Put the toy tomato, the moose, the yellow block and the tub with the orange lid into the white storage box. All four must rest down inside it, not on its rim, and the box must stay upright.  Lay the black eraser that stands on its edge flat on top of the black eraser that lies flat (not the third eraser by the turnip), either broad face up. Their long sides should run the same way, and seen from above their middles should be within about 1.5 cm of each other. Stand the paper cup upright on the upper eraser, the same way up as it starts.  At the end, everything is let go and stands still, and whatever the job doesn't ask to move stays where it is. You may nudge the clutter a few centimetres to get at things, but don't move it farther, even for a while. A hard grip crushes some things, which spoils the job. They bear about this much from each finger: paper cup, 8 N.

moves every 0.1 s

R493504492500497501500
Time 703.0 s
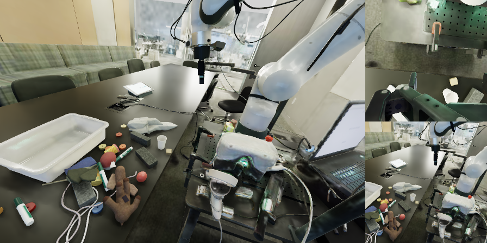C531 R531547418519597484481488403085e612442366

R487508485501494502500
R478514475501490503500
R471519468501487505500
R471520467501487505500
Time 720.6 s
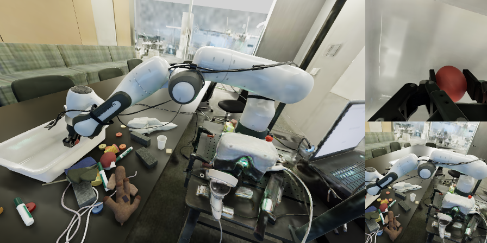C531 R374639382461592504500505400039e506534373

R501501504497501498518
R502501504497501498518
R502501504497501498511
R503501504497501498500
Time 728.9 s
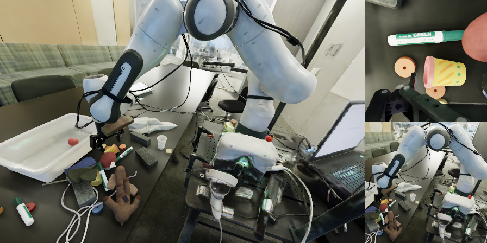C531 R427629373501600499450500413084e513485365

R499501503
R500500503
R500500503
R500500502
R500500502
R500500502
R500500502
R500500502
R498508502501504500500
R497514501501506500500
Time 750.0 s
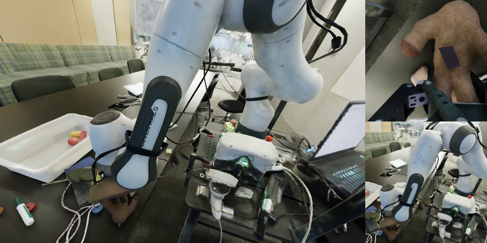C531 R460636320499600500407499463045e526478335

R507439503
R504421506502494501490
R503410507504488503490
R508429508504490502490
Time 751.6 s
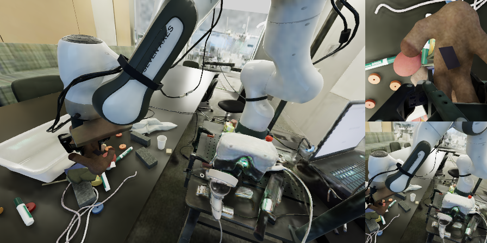C531 R433594332477597507436490424044e537460344

R465501515504489505490
R463501516504489505490
R461500516505488505490
R456499517505486506490
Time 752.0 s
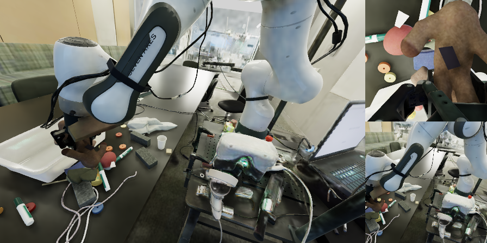C531 R421595338471595507446490416044e531465346

R464499514504489505490
R463500515504489505490
R460500516505488505490
R455500517505486506490
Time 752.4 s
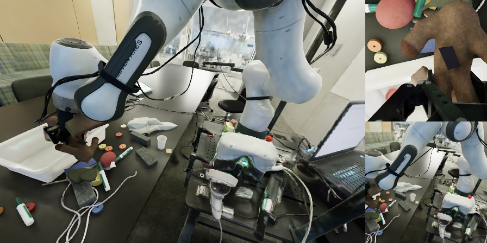C531 R412595342467594506455490411044e527469348

R463499514504489505490
R462500515504488505490
R460500515505487506490
R455500516505486506490
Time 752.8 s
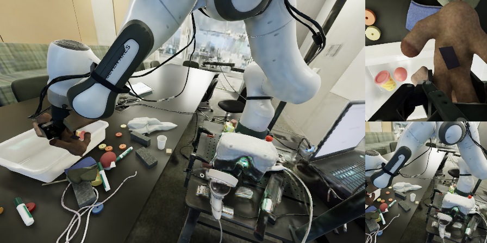C531 R401595347461592505466490407044e521474352

R463500513504489505490
R461500514504489505490
R459500515505488506490
R454500516505486507490
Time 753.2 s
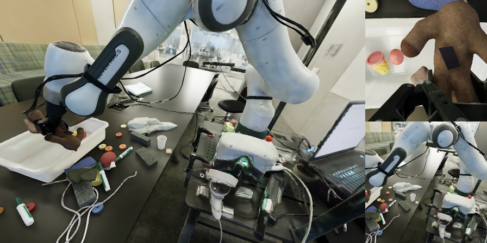C531 R389596353456590502478492403044e516481357

R462500512505489505490
R461504513505488506490
R458507513505486506490
R455509514505484507490
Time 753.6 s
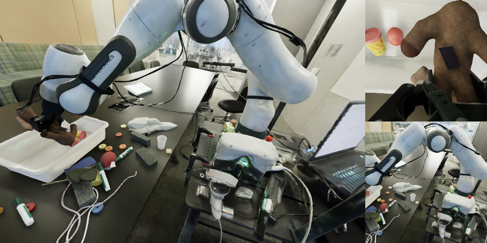C531 R380596357452588500488494401044e512487362

R459521513505487506490
R465532512504491505490
R472538507503494504490
R480544500503496503490
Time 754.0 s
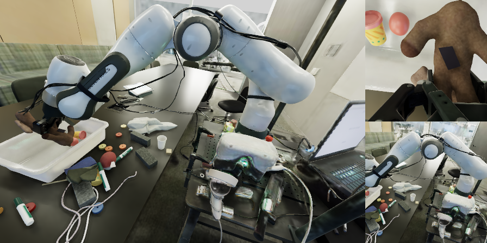C531 R371606362449586497498496400044e507502367

R485544497502497503490
R488542495502497503490
R490529495502497502490
R491523496502498502490
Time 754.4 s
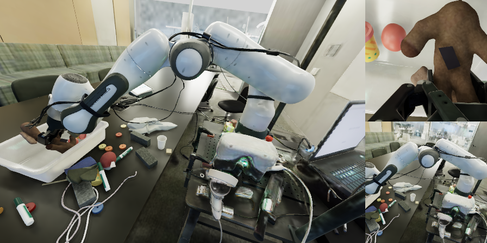C531 R369619362449586497499496400044e505514368

R492518497502498502490
R493516498502498502490
R495515498502498502490
R495510497502498501490
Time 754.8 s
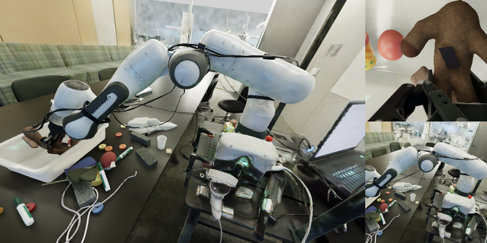C531 R369624362448585497498495400044e505520368

R496508497502498501490
R496507496502498501490
R497507496502498501490
R498509496502498501490
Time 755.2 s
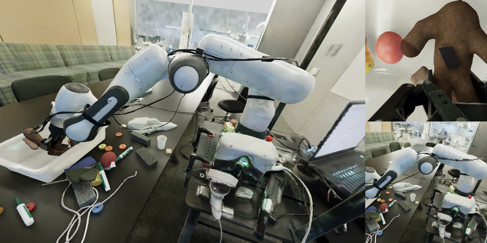C531 R368626362447585497498495400044e505523368

R499511496502498500490
R500511496502498500490
R501512496503498500490
R502512496503498499490
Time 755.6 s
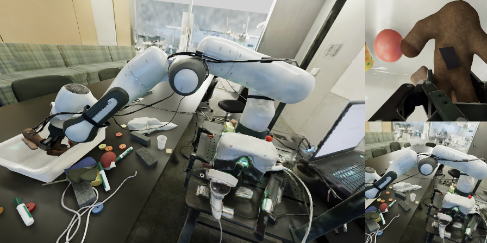C531 R367626362446584497498495400044e505525368

R503512496503498499524
R504512496503498499524
R504511496503498499524
R503509496503498499517
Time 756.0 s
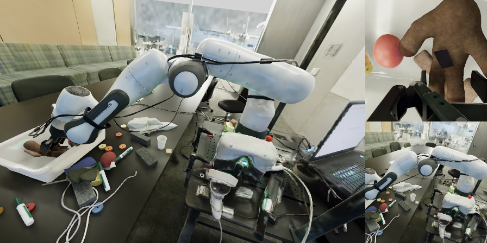C531 R368629362447585497498495400064e505527368

R501504496503498500508
R500501496503498500500
R500500496503498500500
R500500496503498500500
R500500496503498500500
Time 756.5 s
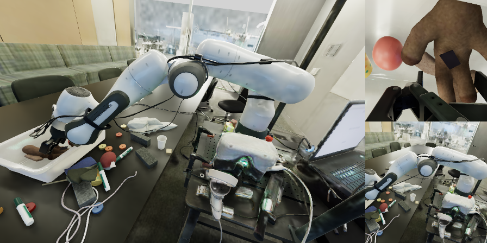C531 R368629362447585497499496400068e505527368

R500500496503498500500
R500500496
R500500497
hold
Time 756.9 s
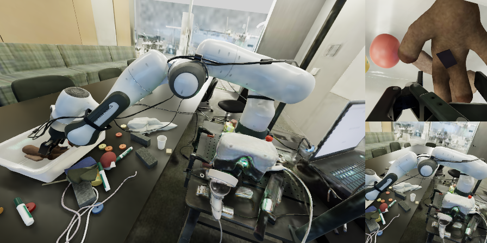C531 R367629361447585497501497400068e505527367

hold
R501501502
R501501502
hold
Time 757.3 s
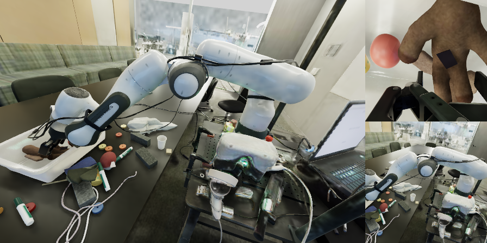C531 R367629361447585498501498400068e505527367

hold
hold
hold
R500486500
R500473500
